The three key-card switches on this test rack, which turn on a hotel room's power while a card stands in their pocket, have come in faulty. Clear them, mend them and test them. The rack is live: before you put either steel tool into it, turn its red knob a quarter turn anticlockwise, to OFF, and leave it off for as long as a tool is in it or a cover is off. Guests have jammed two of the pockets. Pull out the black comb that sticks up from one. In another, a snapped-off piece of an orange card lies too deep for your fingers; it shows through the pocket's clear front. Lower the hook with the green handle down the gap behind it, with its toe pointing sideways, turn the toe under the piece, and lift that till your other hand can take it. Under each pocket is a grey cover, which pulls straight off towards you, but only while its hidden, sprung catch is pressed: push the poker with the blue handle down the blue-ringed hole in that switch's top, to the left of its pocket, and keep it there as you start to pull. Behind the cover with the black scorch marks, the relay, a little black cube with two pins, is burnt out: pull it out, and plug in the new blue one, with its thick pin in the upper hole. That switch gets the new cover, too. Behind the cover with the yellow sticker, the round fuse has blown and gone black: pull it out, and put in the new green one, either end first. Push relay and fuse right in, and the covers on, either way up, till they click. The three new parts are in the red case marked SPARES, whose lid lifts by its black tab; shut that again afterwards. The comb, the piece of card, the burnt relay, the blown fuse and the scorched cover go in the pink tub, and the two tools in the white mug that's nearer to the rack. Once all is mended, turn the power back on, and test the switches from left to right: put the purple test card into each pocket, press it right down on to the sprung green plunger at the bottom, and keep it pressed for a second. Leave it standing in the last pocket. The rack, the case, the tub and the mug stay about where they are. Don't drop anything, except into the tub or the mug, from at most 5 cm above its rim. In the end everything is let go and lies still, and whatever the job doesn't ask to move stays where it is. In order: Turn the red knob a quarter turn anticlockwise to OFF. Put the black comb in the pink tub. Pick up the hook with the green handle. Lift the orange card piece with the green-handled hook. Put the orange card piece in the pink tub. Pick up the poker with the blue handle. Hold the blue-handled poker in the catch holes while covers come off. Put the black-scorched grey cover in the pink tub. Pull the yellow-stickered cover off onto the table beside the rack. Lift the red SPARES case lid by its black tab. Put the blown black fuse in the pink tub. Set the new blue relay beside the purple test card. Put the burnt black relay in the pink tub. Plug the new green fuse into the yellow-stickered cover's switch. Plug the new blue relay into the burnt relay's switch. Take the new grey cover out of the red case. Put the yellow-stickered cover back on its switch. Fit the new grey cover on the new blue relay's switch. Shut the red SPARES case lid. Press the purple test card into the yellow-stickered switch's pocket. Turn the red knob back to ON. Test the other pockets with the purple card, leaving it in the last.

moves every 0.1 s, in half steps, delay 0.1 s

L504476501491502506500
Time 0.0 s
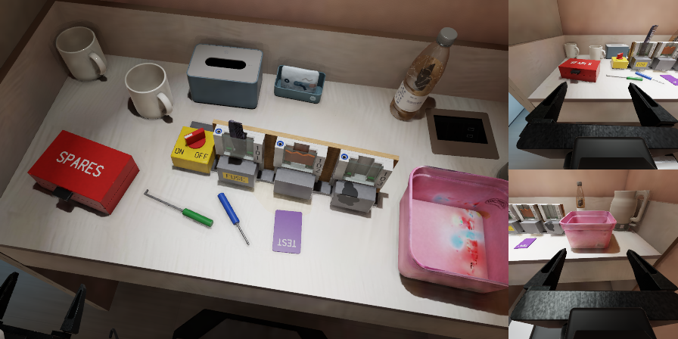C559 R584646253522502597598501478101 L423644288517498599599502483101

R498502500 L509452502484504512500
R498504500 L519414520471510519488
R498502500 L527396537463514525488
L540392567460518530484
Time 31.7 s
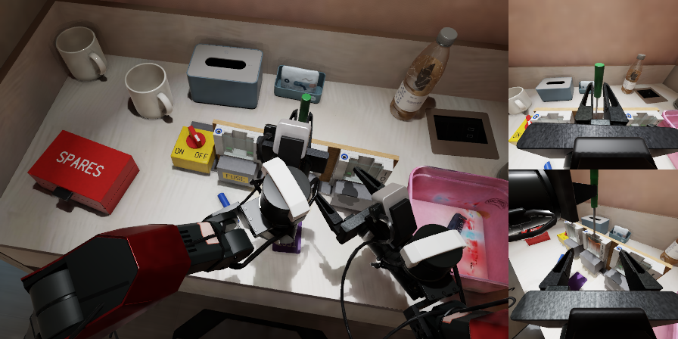C559 R534633323449507586586500551075 L521614343527494596596499473014

hold
L500510500
L500518500
L500528500
L500530500
L500528500
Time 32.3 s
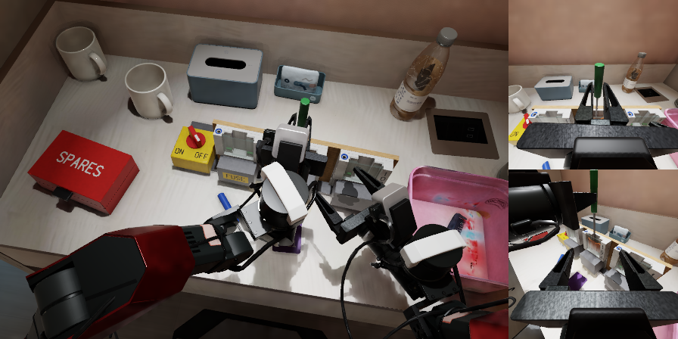C559 R534633323449507586586500551075 L521617344527494596596499473014

L502526500
L502516500500518500490
L502508500500538500490
L493502506500556500490
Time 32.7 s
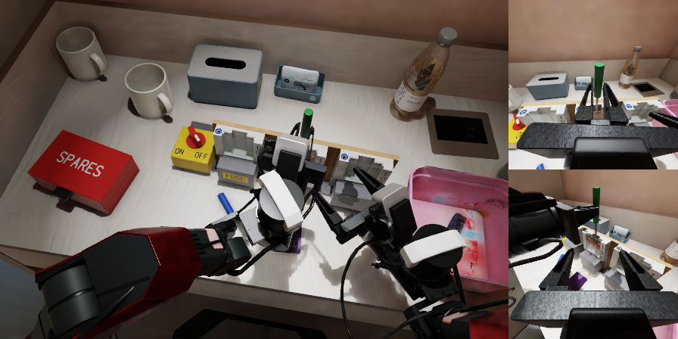C559 R534633323449507586586500551075 L523622343536494593593500464014

L489500507500566500490
L487500505500570500490
L487500505498570500490
L487500507498570500490
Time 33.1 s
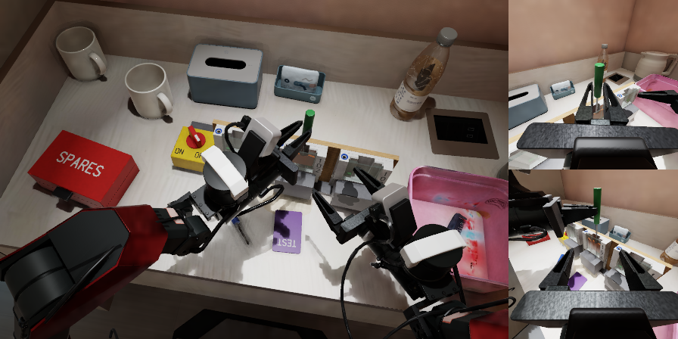C559 R534633323449507586586500551075 L524622342576494564565501424014

L487498507500570500490
L492498508500558498490
L494498508500546498490
L497488507500524500490
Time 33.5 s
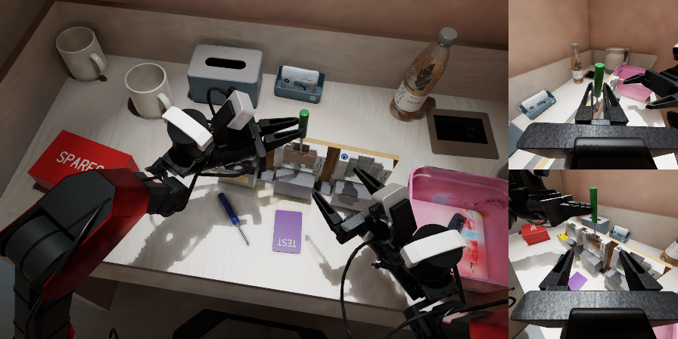C559 R534633323449507586586500551075 L522622342598494520520501402013

L497474505500508500490
L500466502
L500458498
L500460498
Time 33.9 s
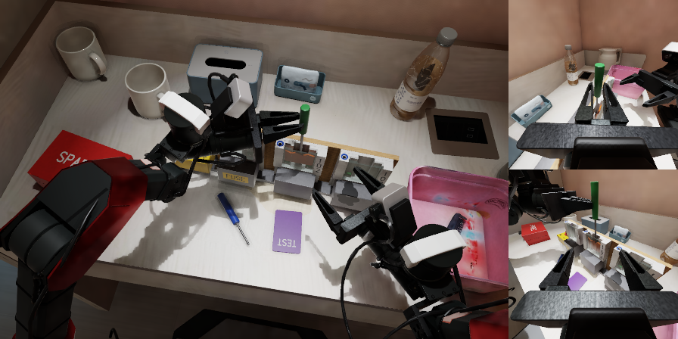C559 R534633323449507586586500551075 L522619343598495517517500401013

L498460500
L498464500
L498466500
L498476500
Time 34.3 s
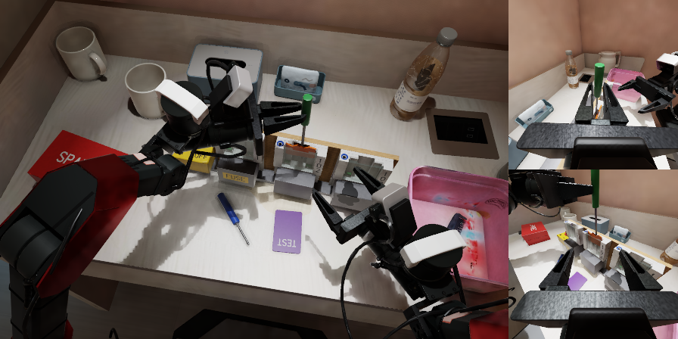C559 R534633323449507586586500551075 L522613343599495516517500401014

L498484500
L498490500
L498492500
L496492501
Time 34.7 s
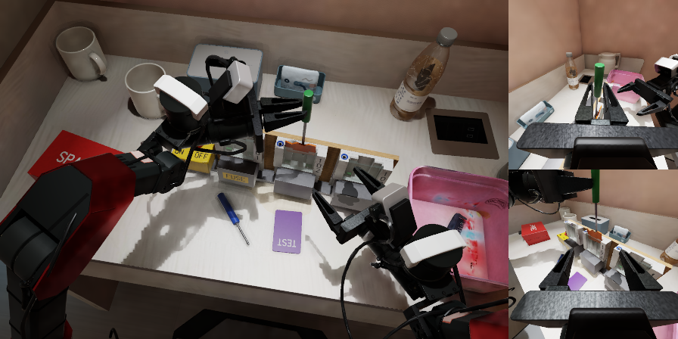C559 R534633323449507586586500551075 L523611343599495516517501401014

L498492500
L498492500
L498494500
L498494500
L498494500
L498494500
L498494500
L498494500
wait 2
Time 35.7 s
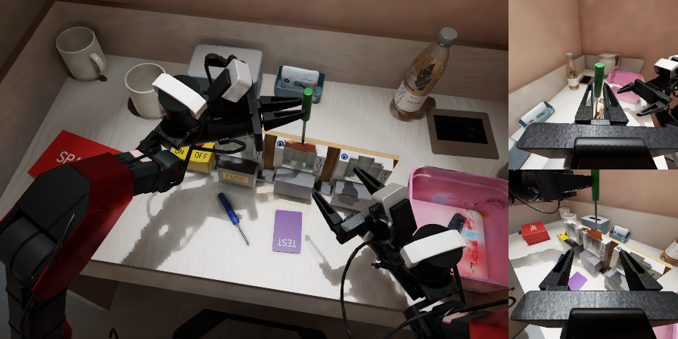C559 R534633323449507586586500551075 L522611343598494516517501401014

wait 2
R490502510502516502500
R480504519504532501500 L500498500
R453510529504546501500 L500496500
R443514539504558501500
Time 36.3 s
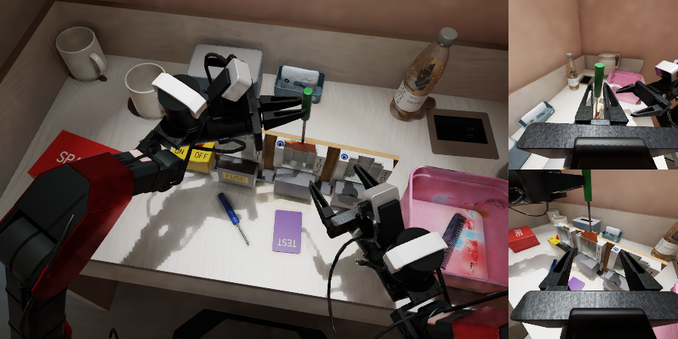C559 R534633327467505594594500534075 L522610343598494516516501401014

R432518544504558501500 L500496498
R433522548502556500500
R453520554500536500500
R470516558500516500500
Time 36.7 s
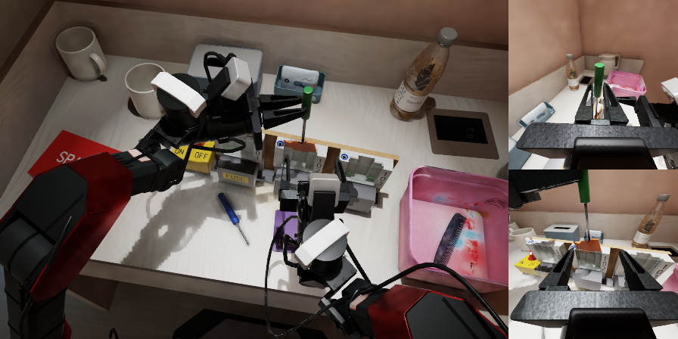C559 R524634335507501600600501493075 L522610343598494516516501401014

R497510552500506500500
R506506546
R508506527
R505504513
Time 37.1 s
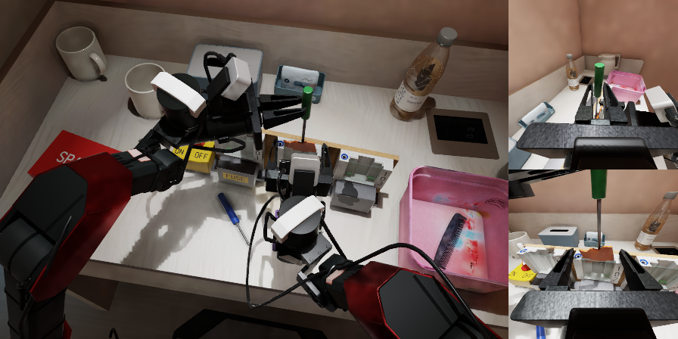C559 R522635344512501599599501488075 L522610343598494516516501401014

R503502503498500500460
R503500503500500500460
R503498503500502500460
R505498503500502500460
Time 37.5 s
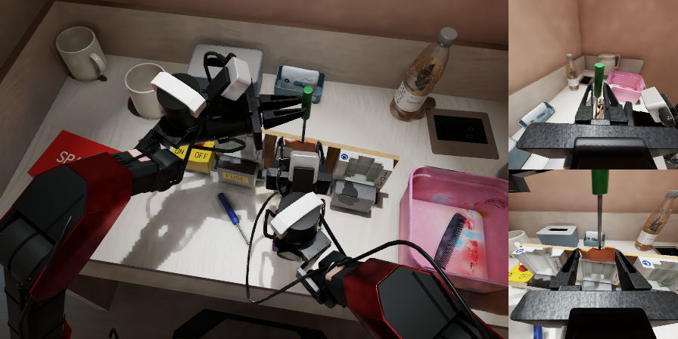C559 R522636344511501599599501489056 L522610343598494516516501401014

R502498502500500500460
R502498502500500502460
R504490501 L500490500
R504480501 L500482500
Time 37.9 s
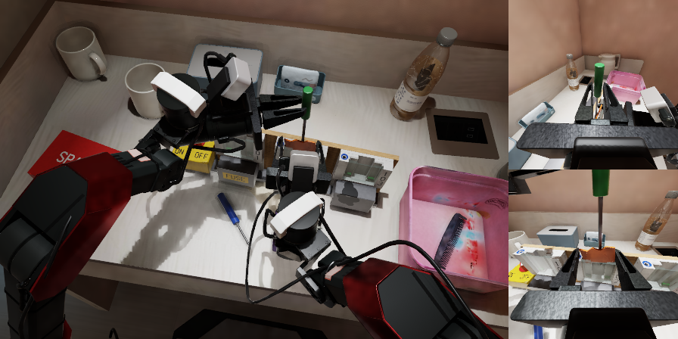C559 R522636344511501599599500489056 L522610343598495516517501401014

R504470501 L500470500
R504464501 L500462500
R501470475 L498464498
R499480449 L498476498
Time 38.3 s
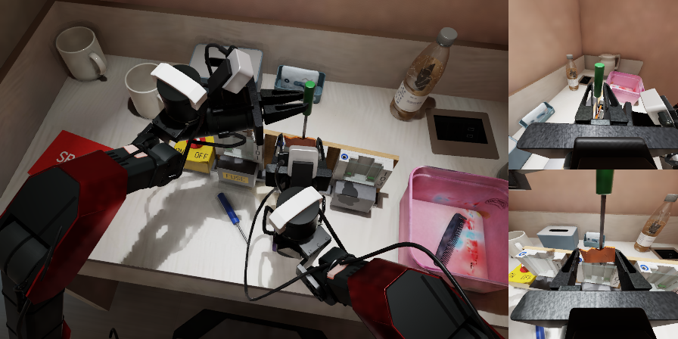C559 R522633344512502599599500488056 L522606343599496516516500401014

R496492435 L498486500
R491494434 L498486502
R497490460 L498486502
R498490482 L498488502
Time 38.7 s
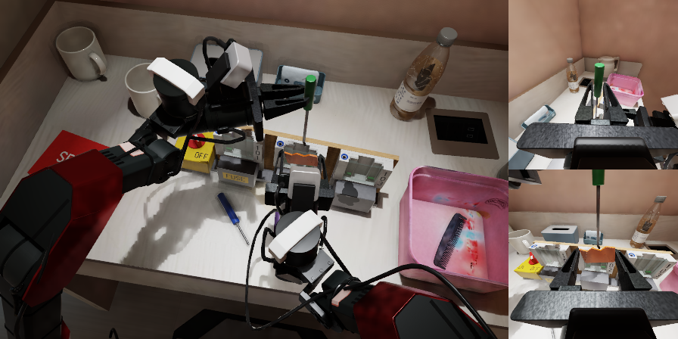C559 R521632334512503599599499488056 L522603343599495516516500401014

R503494495 L498492502
R503496497 L498496500
R504496499
R504496499
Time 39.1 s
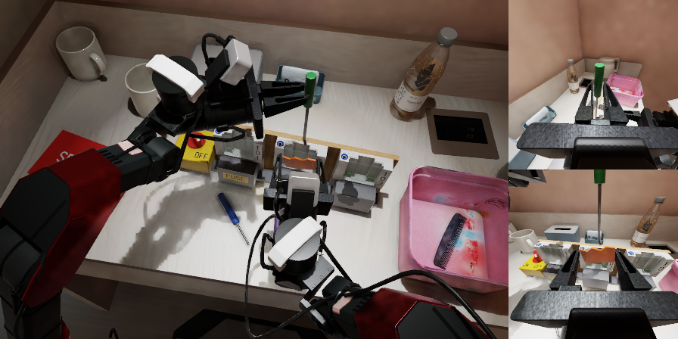C559 R520631333511502599599500489056 L522602343599495516516501401014

R504496499
R504496499
R504496499
R504496499
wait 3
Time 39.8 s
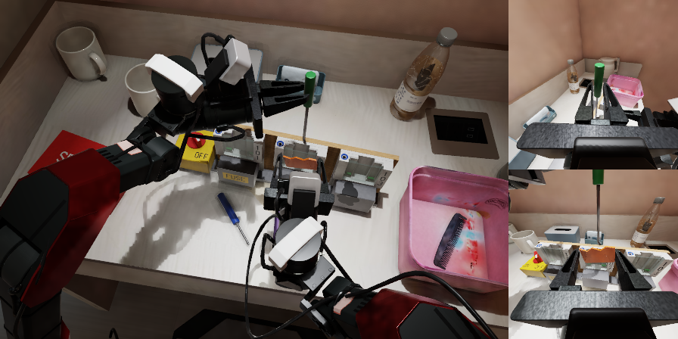C559 R521631332511502599599500489056 L522602343598494516516501401014

hold
R521502495496502501490 L479498517498488500490
R544504488490506502490 L459498536497478503490
R583504479482510504490 L424496562493462506490
R606502472477512507490 L403496577491450506490
R627498465475516508490 L388496587492444508490
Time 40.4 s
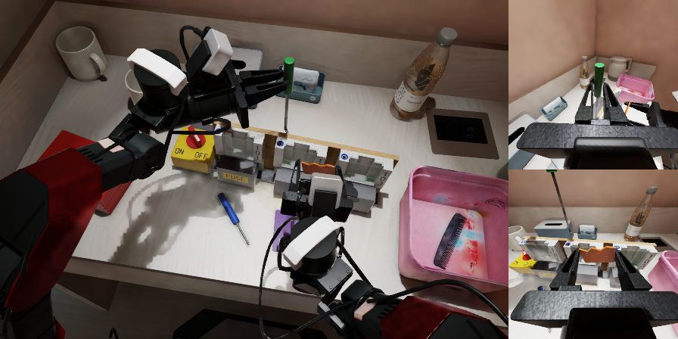C559 R531633330516512598599501484056 L512602352594498535535497406014

R631494462475516508490 L386498587492444508490
R633494462475516508490 L385502590490444509490
R635496463475516508490 L385504590492444508490
R635498463475518508490 L385510590492444508490
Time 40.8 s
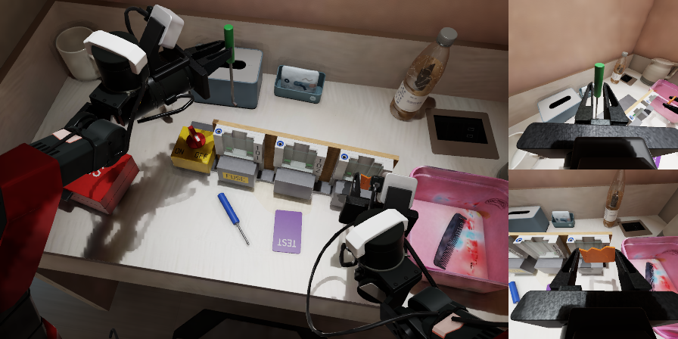C559 R558635322525534591596502473056 L487603372569507572572494431014

R635500461475518508490 L387516589492444508490
R629500463475518508490 L389526589492444508490
R629496465477518507490 L391538590490446509490
R603510475483514506490 L391542588490446509490
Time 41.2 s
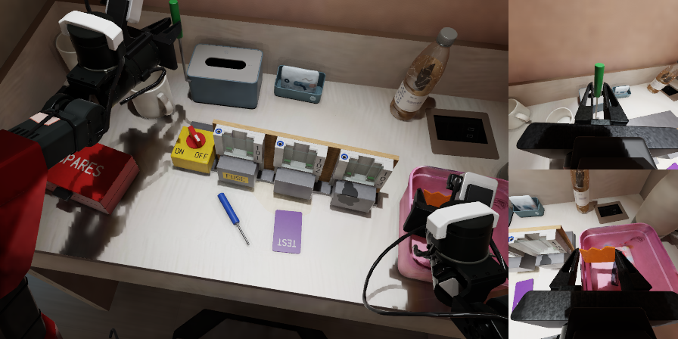C559 R580637316531550581593501464056 L467605386540513591592495460014

R578526480487512505490 L389540589491446506490
R539544489492506502490 L405550577491454506490
R515554495 L419560568489460507490
R502540500496500501522 L455578539489476505490
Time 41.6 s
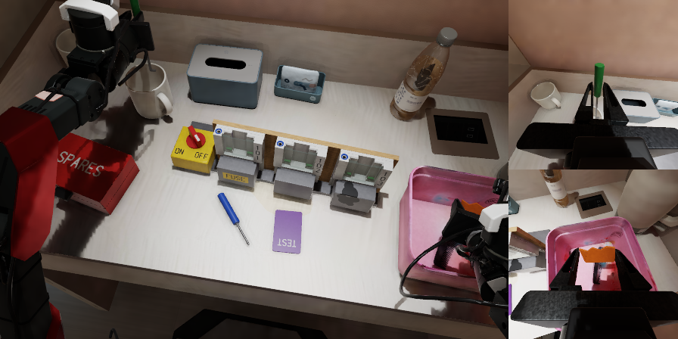C559 R593642313535555576591501458056 L445615403502522598600499498014

R500522500496498501522 L485588516490492500490
R500506502498498500519 L498598502488498501490
L500596498488500501490
L502584498490500500490
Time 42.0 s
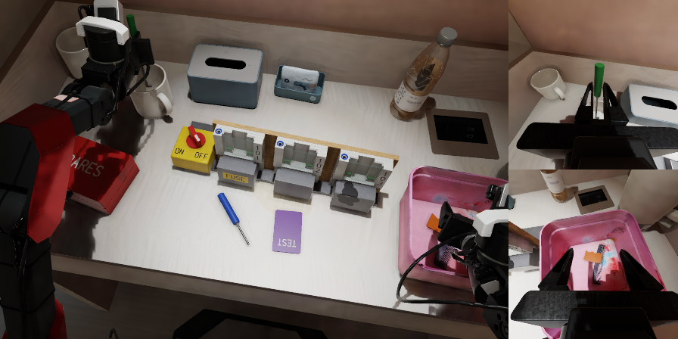C559 R593645312534556575591501458077 L442629405498527596600500502014

L503578497490500500490
L504548499494500499527
L504520499496500501527
L504504499498502500522
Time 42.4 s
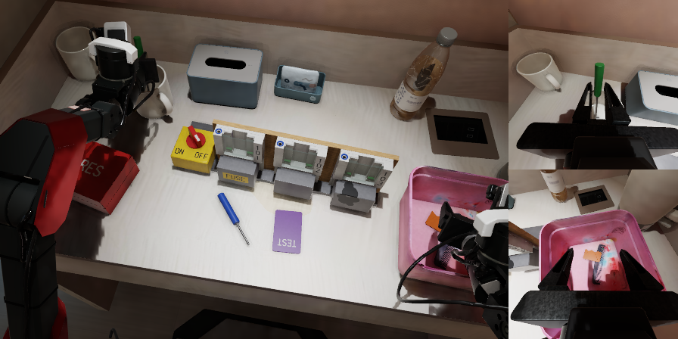C559 R593645313534556575591501458077 L442641405497532595600500503027

L504500499500502500505
hold
hold
hold
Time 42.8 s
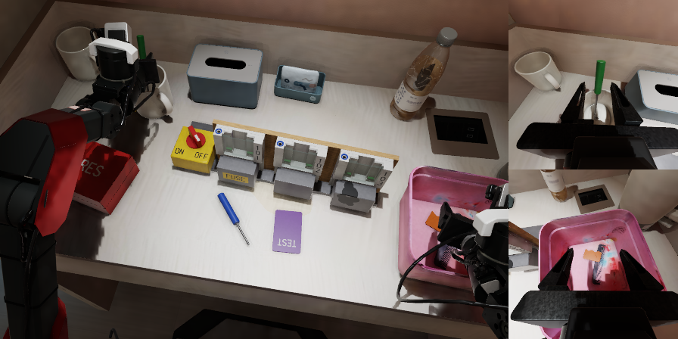C559 R593645313534556575591500458077 L442641405498532595600499502039

L504502499
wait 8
R497482495 L501494477500500500506
R493464489 L500486455500500500506
R493454487 L514478419488496494507
